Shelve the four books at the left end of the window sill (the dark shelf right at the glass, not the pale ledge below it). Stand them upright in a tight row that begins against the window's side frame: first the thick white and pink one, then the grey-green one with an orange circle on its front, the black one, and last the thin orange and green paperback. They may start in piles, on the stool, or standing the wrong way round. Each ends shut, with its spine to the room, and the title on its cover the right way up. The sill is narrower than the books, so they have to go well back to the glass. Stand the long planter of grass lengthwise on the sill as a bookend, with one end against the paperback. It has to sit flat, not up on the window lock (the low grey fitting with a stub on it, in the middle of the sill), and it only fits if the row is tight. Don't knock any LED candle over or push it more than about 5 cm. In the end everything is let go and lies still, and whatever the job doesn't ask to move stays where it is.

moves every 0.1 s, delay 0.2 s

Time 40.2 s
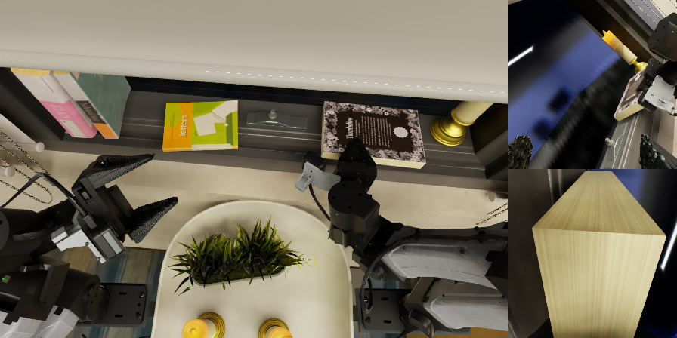C565 R549647326525512596498401513025 L468607288592483534534576445073

R491500503500496500485 L506489478514513504500
R492499503499497500485 L502490486509507502500
R493499502 L501490490506505501500
R495497502 L500491493505504501500
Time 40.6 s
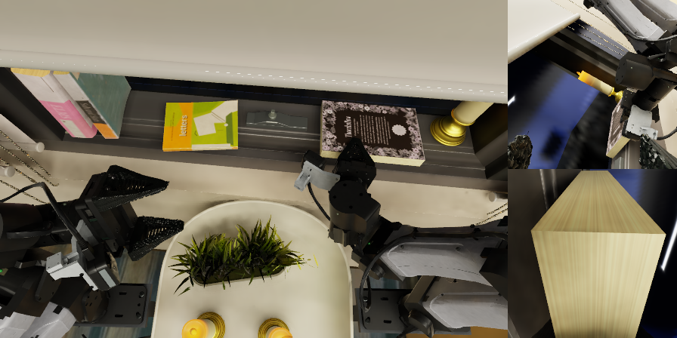C565 R549647326523512597499401512024 L472604279598486512519587454073

R496496501 L500491494504503501500
R498491499 L500491495504502500500
R500485497 L500493497
R500481489 L500498499
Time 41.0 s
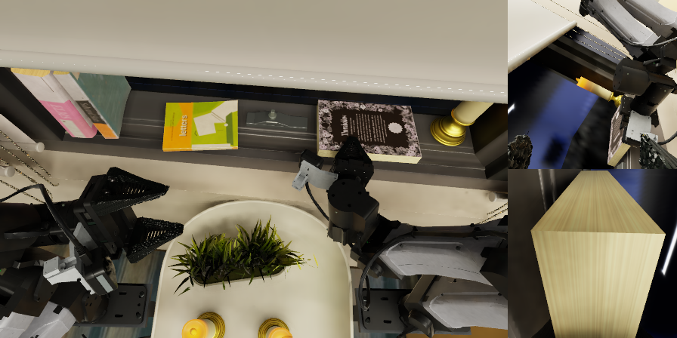C565 R547647327521512597499401513024 L472603277599486509517589457073

R500477481
R498473472502501503490
R500469467503503505490
R495463467501496511490
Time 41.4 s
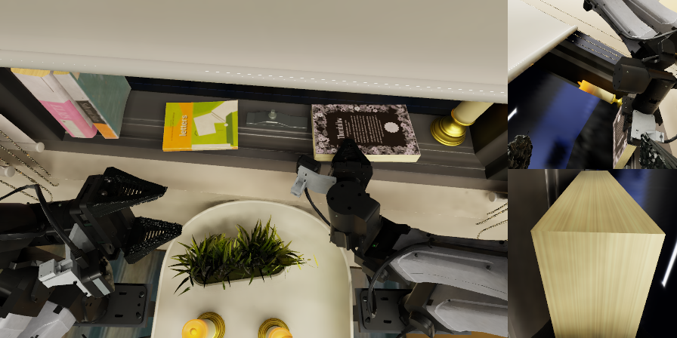C565 R544644324515516598495402517024 L472602277599485508517589458073

R484458470499486515490
R476456471495475518490
R467460470492466517490
R458462464489458514490
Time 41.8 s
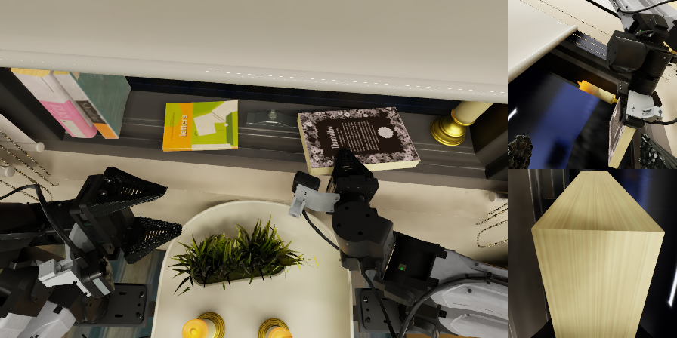C565 R538634314498517599502401517024 L472602277599485508516589458073

R452461458488453512490
R450455449489449512490
R451449442490447513490
R455442437491446513490
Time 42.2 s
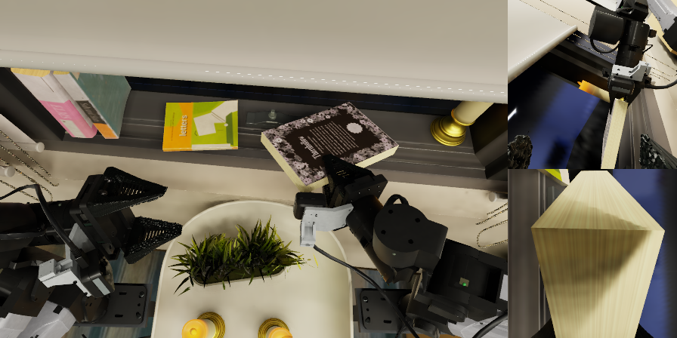C565 R525624304456525586503404529024 L472602277599485508516589458073

R458436433493446514490
R464436435495450514490
R468439438496453514490
R479451454498465512490
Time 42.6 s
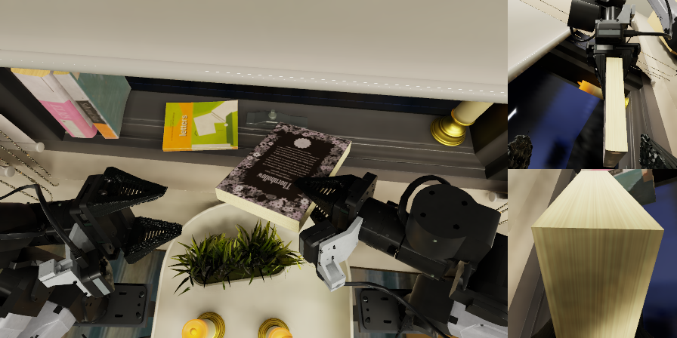C565 R512612287418530549492410542024 L472602277599485508516589458073

R488460467500476511490
R495468480502486510490
R499468488504493510490
R500467495505497510490
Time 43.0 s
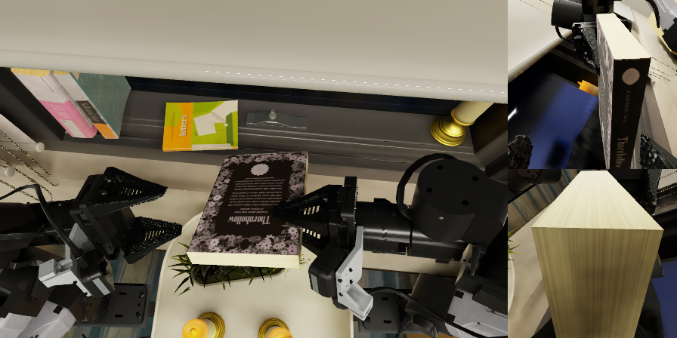C565 R504606274406530514480414546024 L472602277599485508516589458073

R501468499506499510490
R501469500506500509490
R501469501506501509490
R501471501506501509490
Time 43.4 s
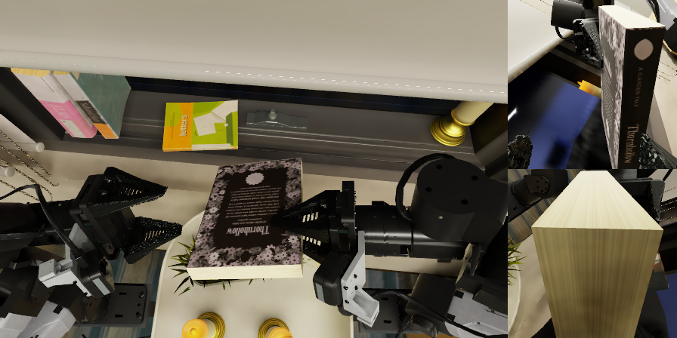C565 R504605273405529511479414546024 L472602277599485508516589458073

R501479501505501507490
R501485501504501506490
R501489501503501504490
R501492501502501503490
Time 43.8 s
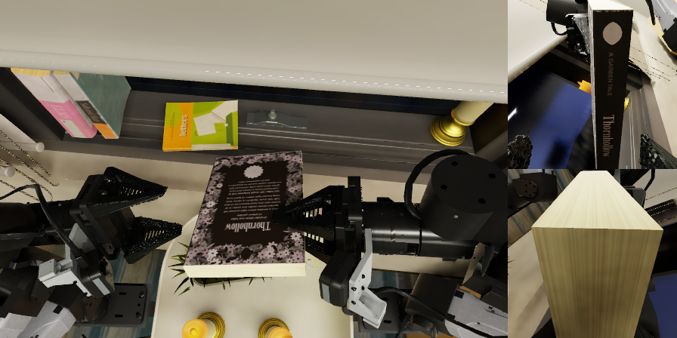C565 R504600273404525512483412543024 L472602277599485508516589458073

R501495501
R500498501
hold
hold
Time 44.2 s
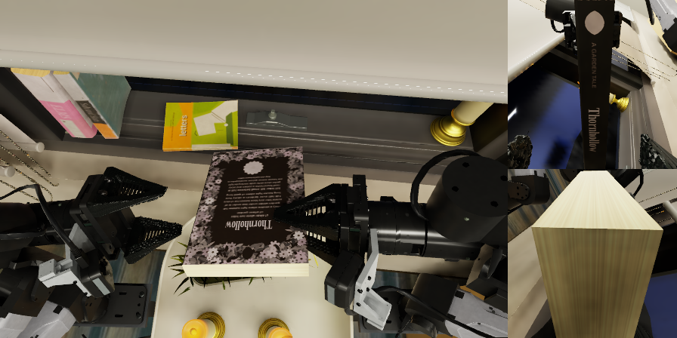C565 R504598273403521512485410542024 L472602277599485508516589458073

hold
hold
hold
hold
hold
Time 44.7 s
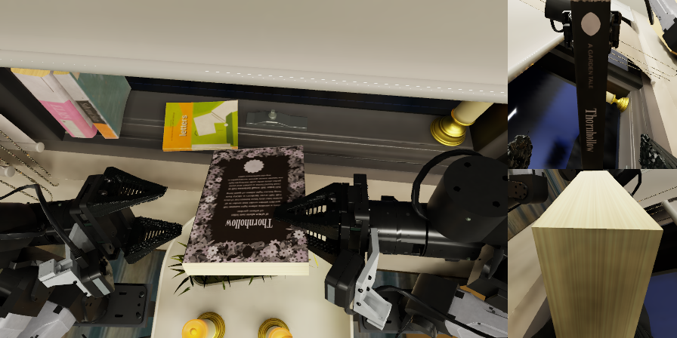C565 R504598273403521513486410541024 L472602277599485508516589458073

hold
hold
L504499500
L507497500
L519495500
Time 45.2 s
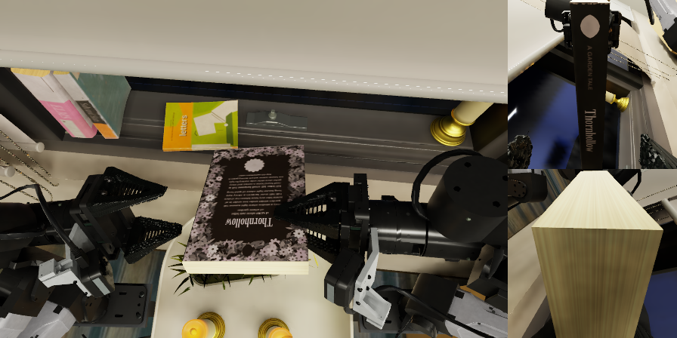C565 R504598273403521513486410541024 L472602277599485508517589458073

L528493502
L535494504500497502488
L537496508501493502488
L531497511502492502493
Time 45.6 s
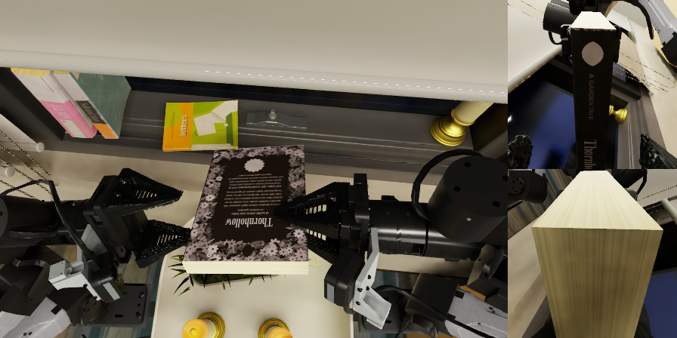C565 R504598273403521513486410541024 L479600274599485502515588456070

L525496512503491501500
L514494511504492499460
L507490507505494498460
L502488502506497496466
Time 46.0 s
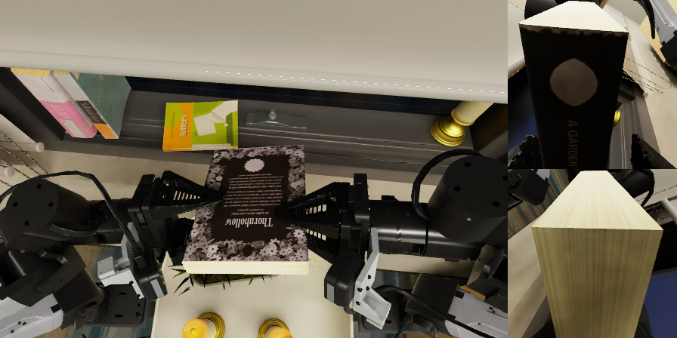C565 R504598273403521513486410541024 L490601276599490506512587452052

L501490499505500497484
L501492498504500498486
L501492498503501498486
R499501499500499500536 L501493498503501498486
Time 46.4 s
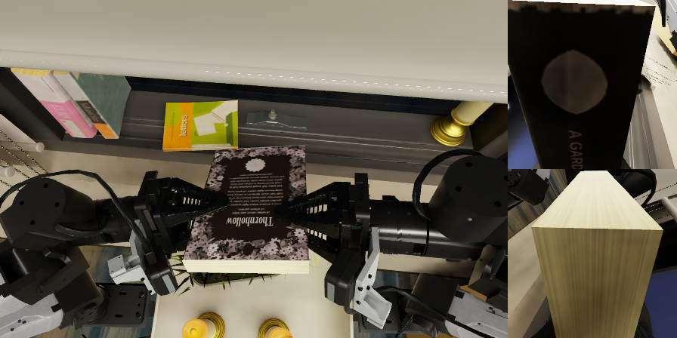C565 R504598273403521514486410542024 L491600277599489510514588455024

R500501500500499500536 L501493498503501498490
R500504499500499499525 L500492497503501498490
R500512498497499497500 L498487496504501496490
R500512498497499497500 L498488496504501496490
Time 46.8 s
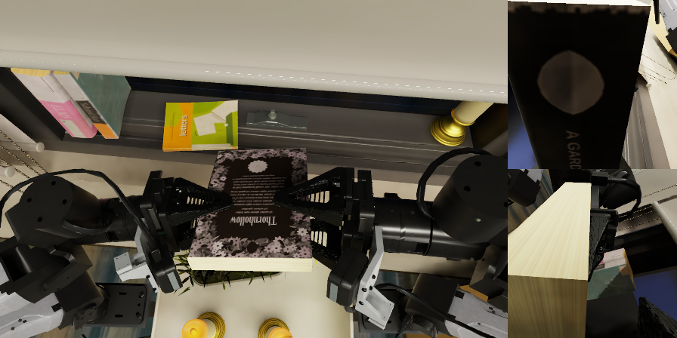C565 R504595274403518514489409539058 L492602278599491510513588454024

R500512499497499497500 L499489497504501497490
R501512499497499497500 L498489497504501497490
R501512499497500496500 L498489497503501497490
R508511500497501496500 L498490498503500497490
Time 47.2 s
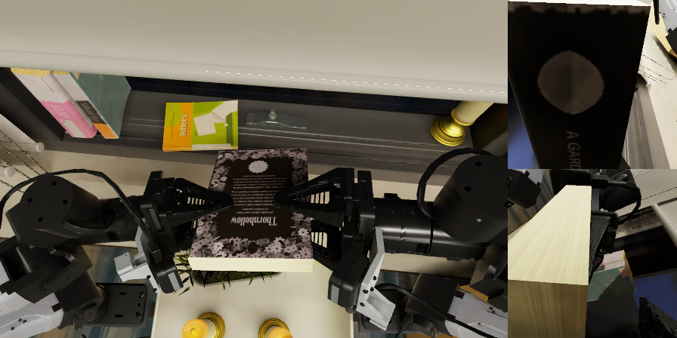C565 R504595273402517513489409539058 L492602278599491510513588454024

R514511501497501496500 L498490498502500497490
R528509500497501495500 L494491503499496496490
R538508497497500494500 L490493508496493495490
R541508492496498494500 L479496521488483492490
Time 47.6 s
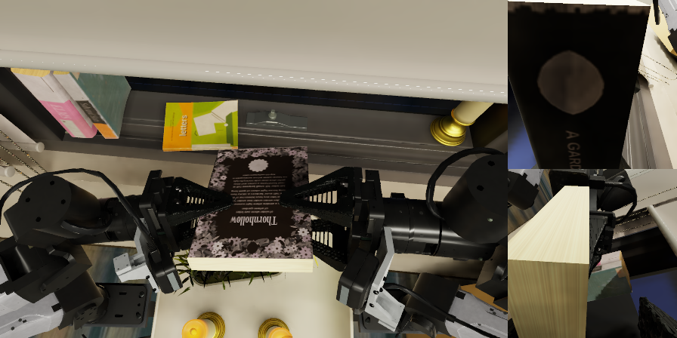C565 R507593273402515514491408538058 L492601278599490510513588455024

R538506485495496494500 L470501535479473489490
R526507481494493494500 L460510549469465486490
R515511480493492494500 L454521560462460485490
R506514482492492495500 L449530567457458483490
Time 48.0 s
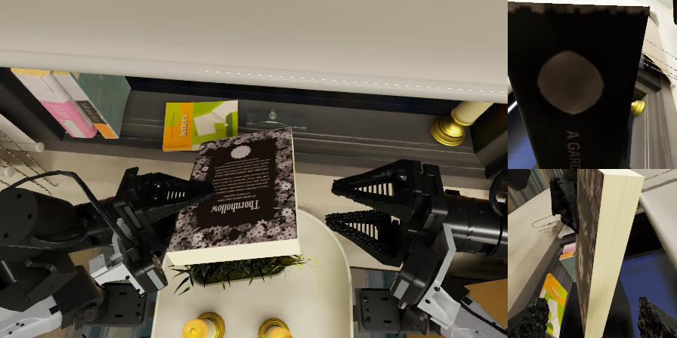C565 R520590275403514521494407535058 L485594280595479522529584454024

R503513486493494496500 L445535568456456481490
R503510490494497496500 L441537565457456478490
R502510493494498496500 L437538560459455476490
R502509495494499496500 L433538555462454474490
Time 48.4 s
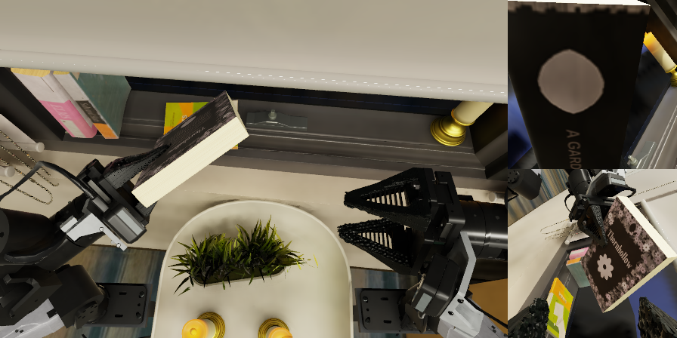C565 R522591272402515515491407536058 L471594295575477562562559448023

R502509496494499496500 L431536550465453473490
R502508497494500497500 L432532543470454473490
R501507498495500497500 L434526537474455473490
R501506499496500498500 L446521529482463477490
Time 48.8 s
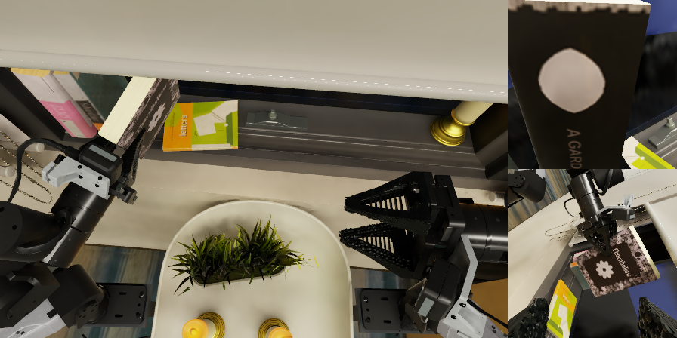C565 R522592271402517514489408537058 L453603310537491592590527466023

R500503500 L457519524488470481490
R500502501 L472515516493481487490
L482511511496488491490
L489504505499493493490
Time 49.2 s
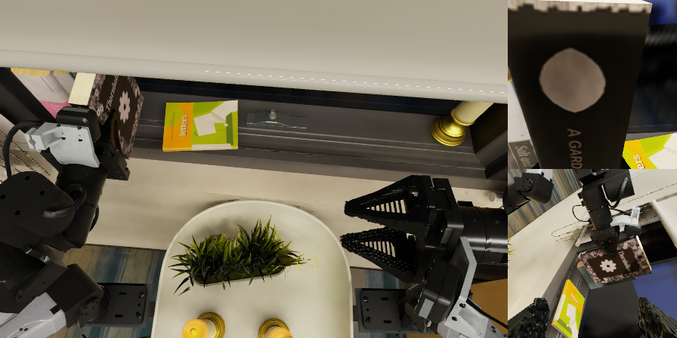C565 R523593270403519513487409541058 L439609319503506600600506497023

L493501503500495495490
L493500502500496495490
L494500502500496496490
L494500501500496496490
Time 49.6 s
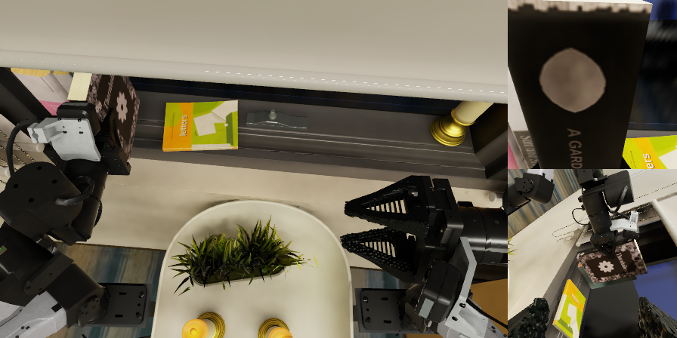C565 R523593270403520513487410541058 L437612321498509600600504501023

L494500502500496497490
L495499501501497497490
L496499501501498498490
L497499500
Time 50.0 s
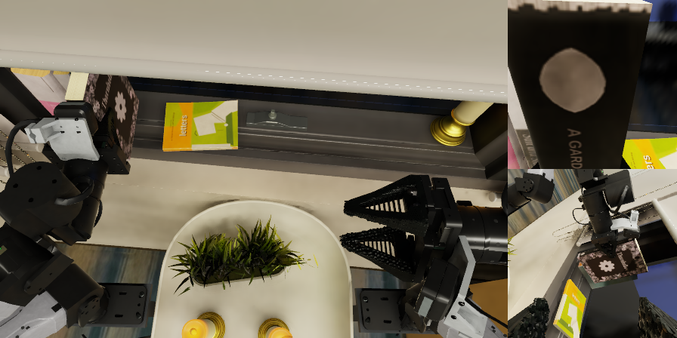C565 R523594270403520513487410541058 L436612321497509600600501503023

L499499500
hold
hold
hold
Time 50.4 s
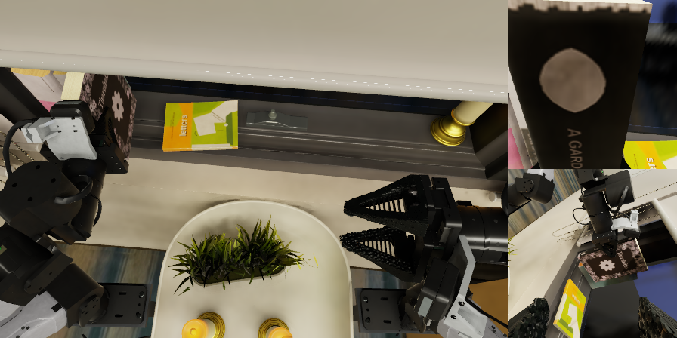C565 R523594270403520513487410541058 L435612321495509599600500505023

hold
hold
hold
L501502500
L501503500
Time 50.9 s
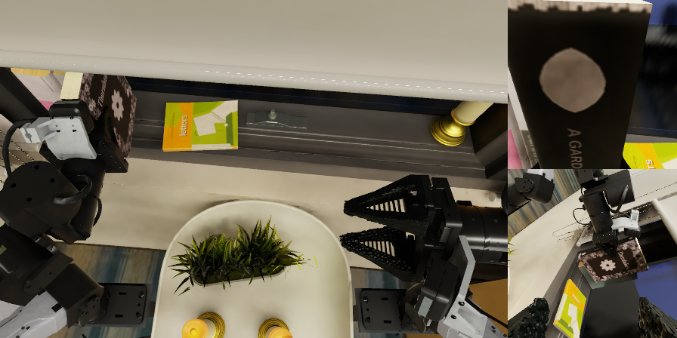C565 R523594270403520513487410541058 L435611321495509600600499505023

L501504503
L502506506499500501490
L503512514497501501490
L505517521496502501490
L505521526496504501490
L508520527497506500490
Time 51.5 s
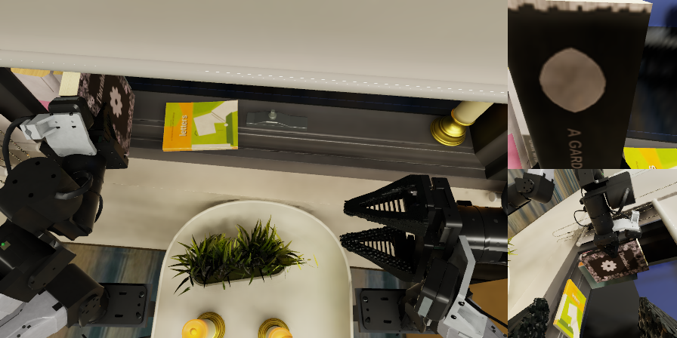C565 R523594270403520513487410541058 L434612324493509599600499508023

L507517524499507499490
L505512520501507499490
L501508514502506499490
L498505510502506499490
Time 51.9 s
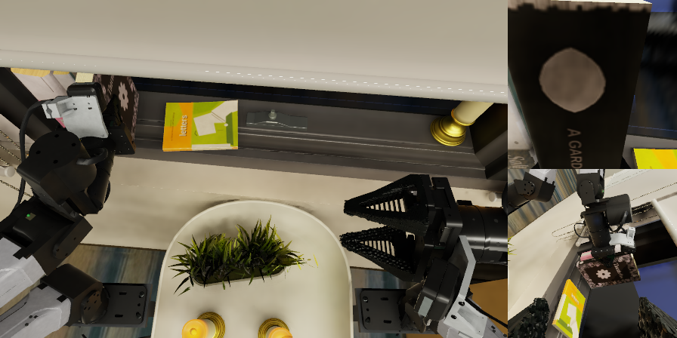C565 R523593270403519513487410541058 L434619333492515599600501508023

L496504506501505500490
L495505504500505501490
L495508503500506502490
L495510503499506502490
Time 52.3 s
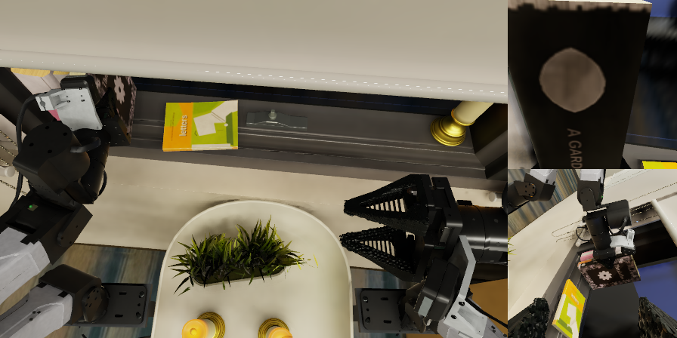C565 R523593270403519513487410541058 L430619337492513599600498508023

L496512502499505502490
L497514502499503503490
L498516502498502503490
L499518502498501503490
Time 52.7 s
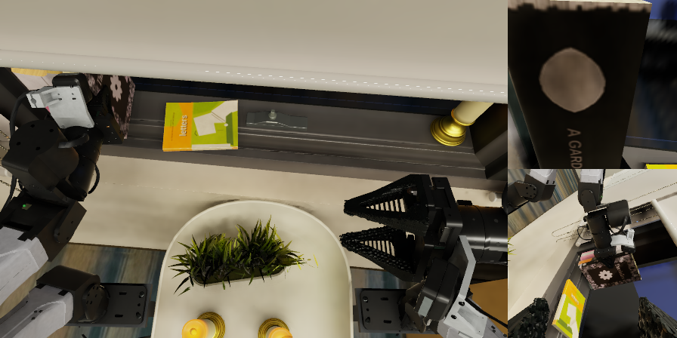C565 R523593270403519513487410541058 L428619338497512599600497504023

L500517501498501503490
L500516500
L501512499499500502514
L502508498499500502512
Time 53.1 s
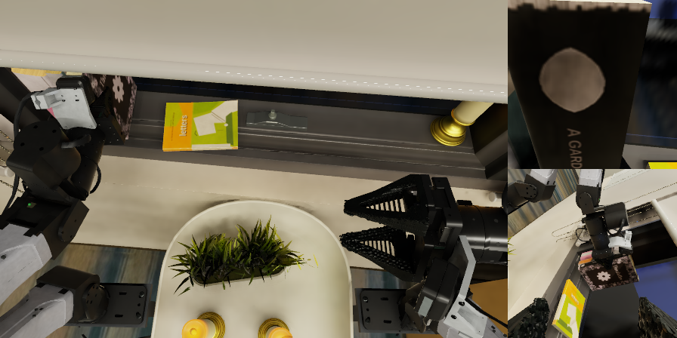C565 R523593270403519513487410541058 L429622339497513599600498503023

L503506498499500502509
L503515496495500503500
L505519496493500503500
L507520495492500504500
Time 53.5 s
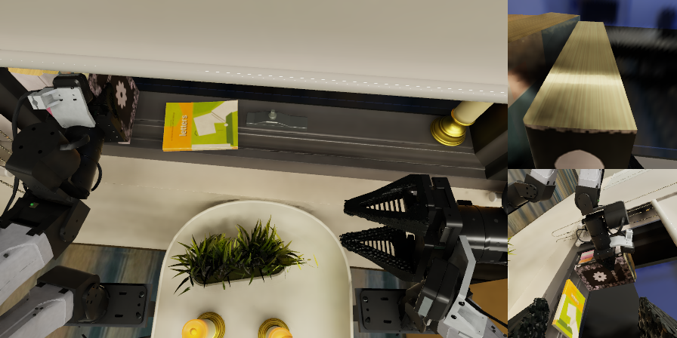C565 R523593270403519513487410541058 L429619339497507600600496503034

L507521495492500504500
L506521495491500504500
L504521493491500504500
L504521490491501504500
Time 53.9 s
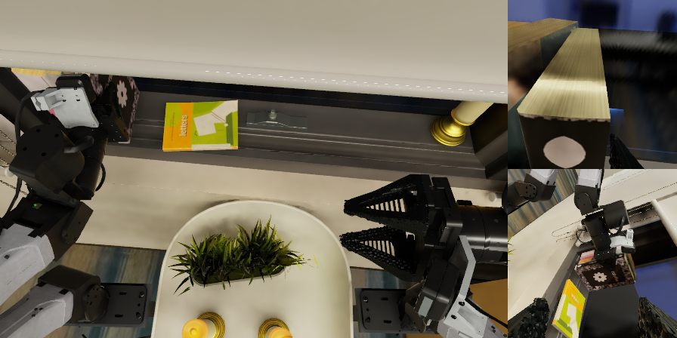C565 R523593270403519513487410541058 L430618339497506600600496503034

L504522484490501504500
L504526478489501504500
L504534470486501503500
L504542465484501502500
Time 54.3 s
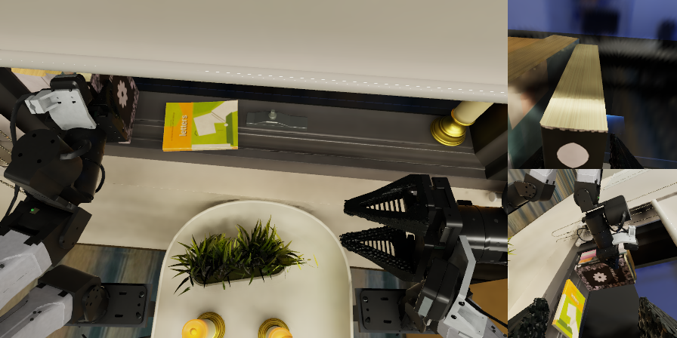C565 R523593270403519513487410541058 L431613336496501600600495504034

L507557467482499494500
L510569472480497486500
L516578482479496474500
L518580489479494466500
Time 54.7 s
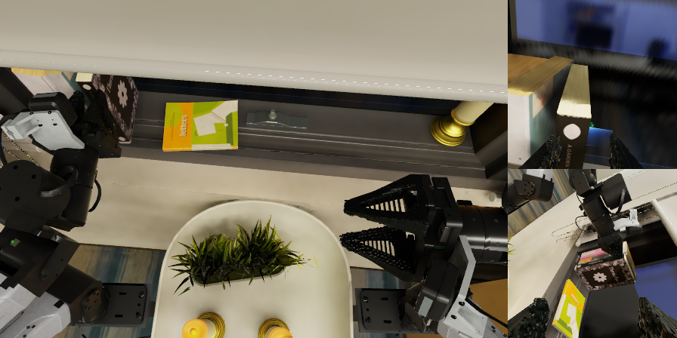C565 R523593270403519513487410541058 L433608325499494600599484500034

L521575492482491459500
L524569493485490455500
L525561490490489452500
L522553487493487449500
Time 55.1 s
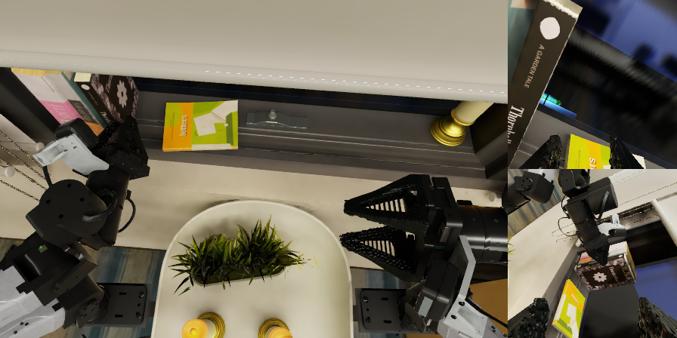C565 R523593270403519513487410541058 L444622321501506600585448503034

L521549485496487449540
L520546485497488449540
L515543490498489454522
L512540494498490458500
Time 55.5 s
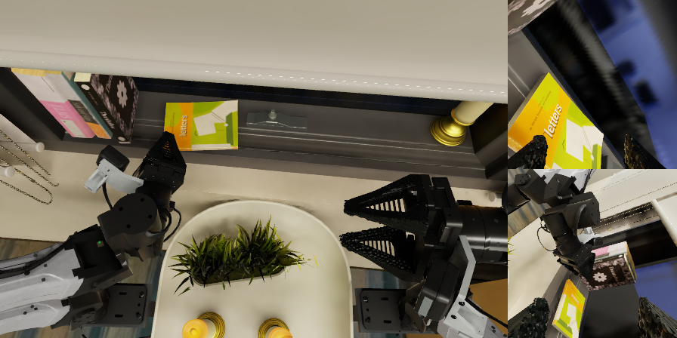C565 R523593270403519513487410541058 L457635319500513599548413511063

L505532501498492470500
L501525506498494481500
L498517506498497492500
L496517504497498500500
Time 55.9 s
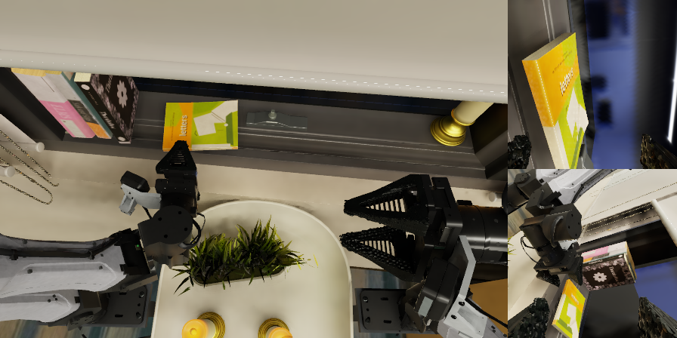C565 R523593270403519513487410541058 L464643318498513599505401513074

L495519501496500506500
L496522499494501510500
L497523498493501512500
L497524498493501514500
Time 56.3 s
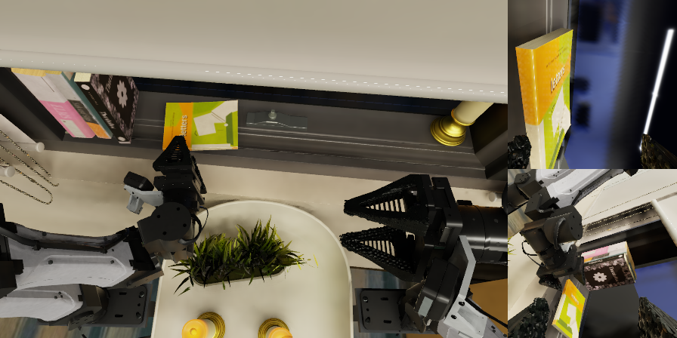C565 R523593270403519513487410541058 L465642320497509600490401509074

L497525498493501514500
L497525497493501514500
L496522497493501513500
L496518497494501512500
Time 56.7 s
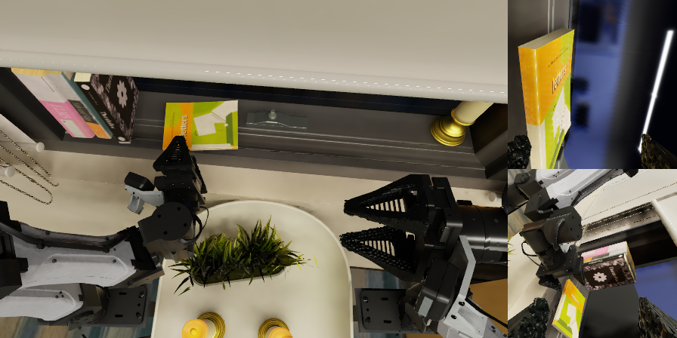C565 R523593270403519513487410541058 L465643320497510599490401509074

L496516497495501510500
L496512498496501508500
L497509498497501506500
L498506499498501504500
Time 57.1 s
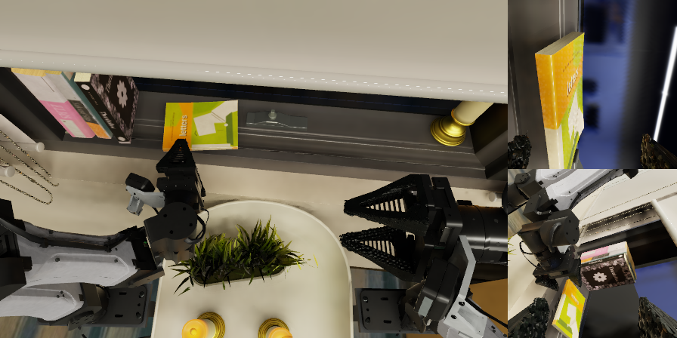C565 R523593270403519513487410541058 L464646320496513599497401513074

L499502499
hold
L499498500
L500497500
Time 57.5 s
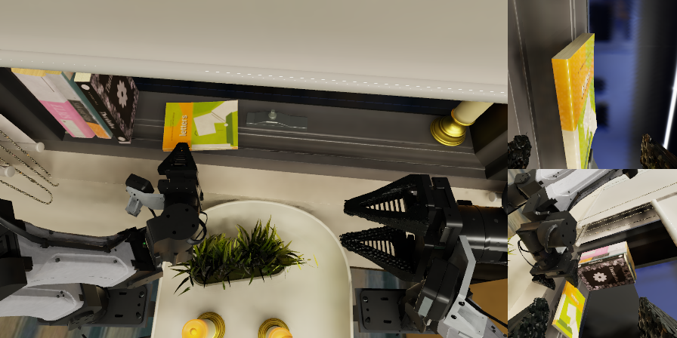C565 R523593270403519513487410541058 L464648319497516599502401516074

L500497500
L500497500
L500498500
hold
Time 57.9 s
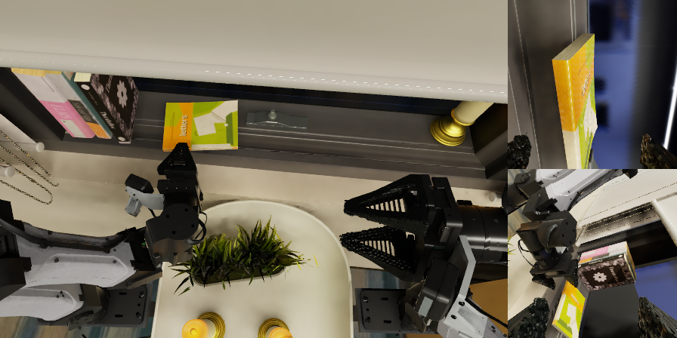C565 R523593270403519513487410541058 L464648319497515599502401516074

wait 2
R498507502498500499500 L500498504
R497513504495500498500 L501498507501500499500
R492535509487501495535 L502497516
R488556515480501492535 L505497523502502497500
R484578518472503488520 L508498528502502498500
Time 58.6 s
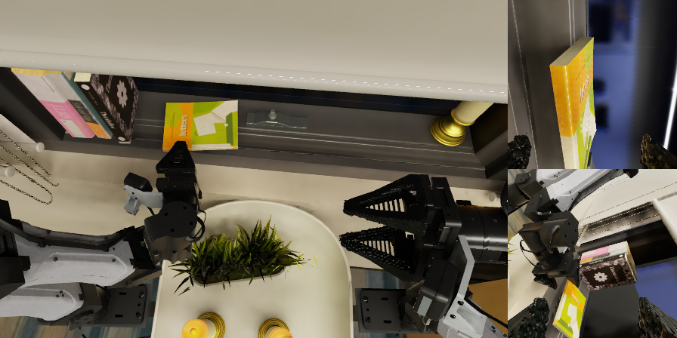C565 R522595271403520513487410542066 L463648320496515599501401515074

R484586521469505486500 L512495529503503497500
R486589519469506486500 L514491526504504496500
R488589518469508486500 L513491522504504496500
R492589513470509486500 L511493515503504497500
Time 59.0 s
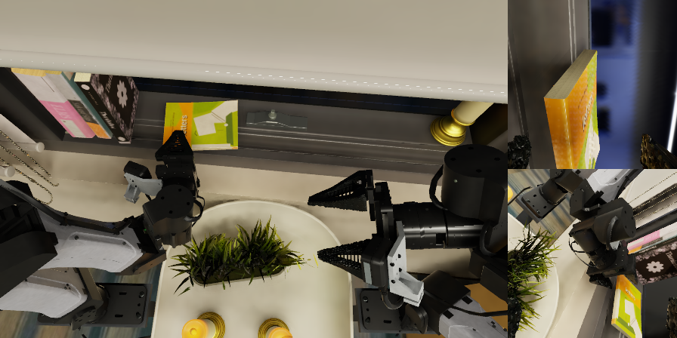C565 R517623276407537503475432569093 L461649329494516599502401516074

R495588510472510486500 L511493511503503497500
R499587506473512485500 L511494507503503497460
R502586504474513484500 L510494506502502498460
R504579501478515484500 L509494506502501498460
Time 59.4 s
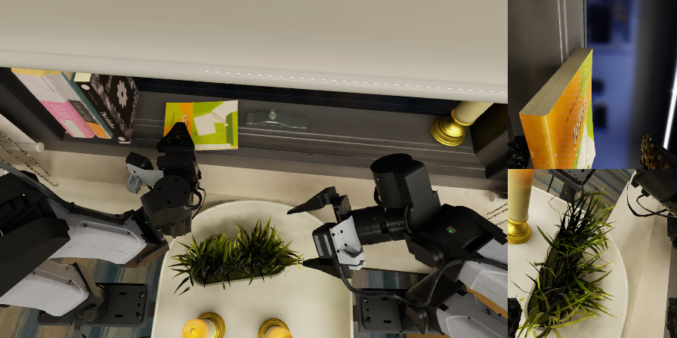C565 R516650278415552495471461588093 L462649331496515599501401515065

R506574501481515484500 L508494506502501498465
R504552502489513489500 L507495505502501498474
R502536505494511492500 L504497503501501498490
R499516506499508497500 L502495502502500497490
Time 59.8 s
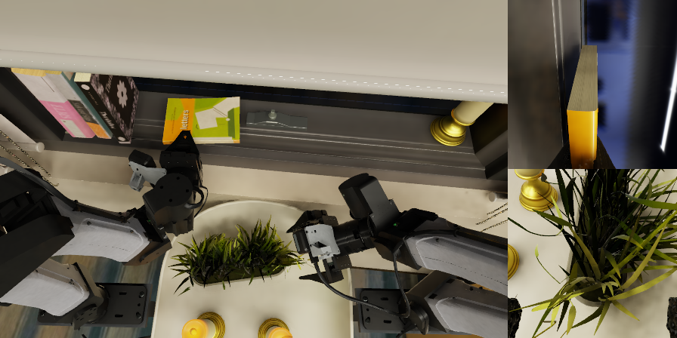C565 R519678276426566487478495597093 L463649332498515599501401515011

R498508504500505498500 L501494501502499497490
R500505500500503498500 L500493500502499498490
R502505497499502498500 L500493500
R504506495498501497500 L500490496
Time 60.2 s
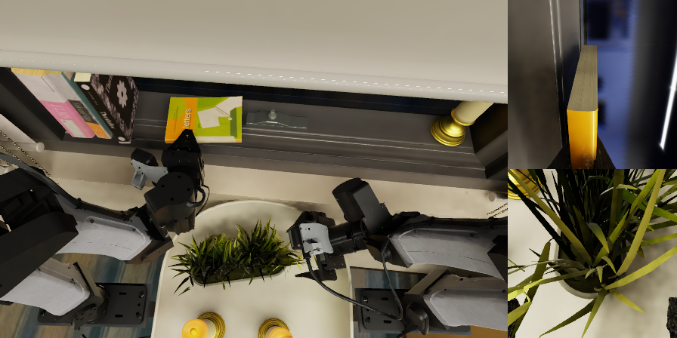C565 R519683278427568490485497599093 L464648333499514599500401514011

R504506494498501497500 L499486492
R504506494498501497500 L496484481499499501490
R503505495498501498500 L494486471498498503490
R502502498 L489489466497498510490
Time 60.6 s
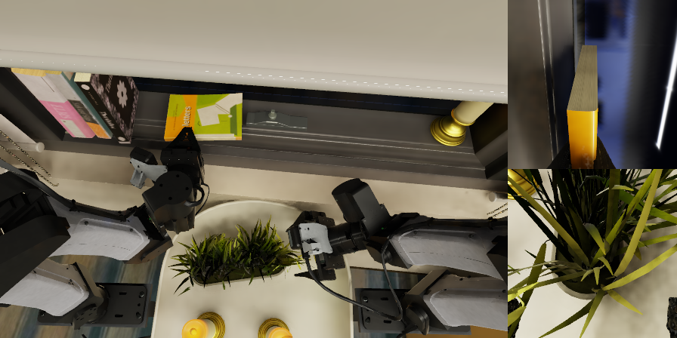C565 R519684278428568491485497599093 L464645332499512599499401512011

L481494467496497518490
L473491477497497532490
L471485486498498544490
L471482492498500554490
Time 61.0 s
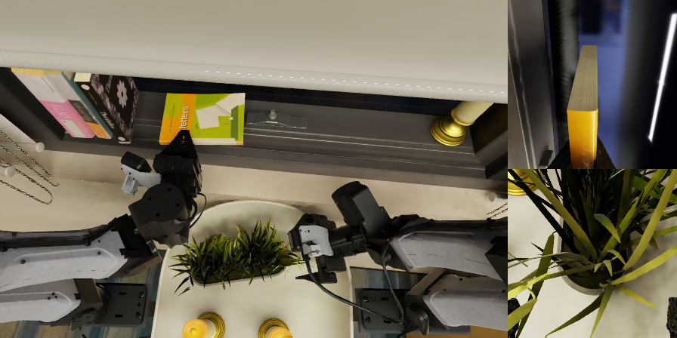C565 R520685277429569491486499599093 L464634323501509600503400509011

L473482494498501561490
L474485496497502566490
L477487496497503568490
L478489496496503568490
